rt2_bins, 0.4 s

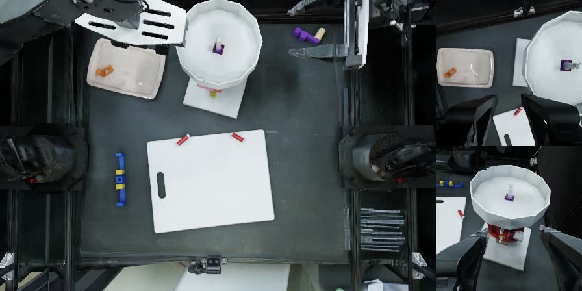R 232 -151 298, 0 94 -34, 99 4 11, 61. L 210 105 292, 20 -6 -98, -19 -98 2, 31. Camera 15 -8 701, 3 -1 -100, 0 -100 1

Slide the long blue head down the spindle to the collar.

0 128 128 128 128 128 128 0 100 150 113 131 146 134 118
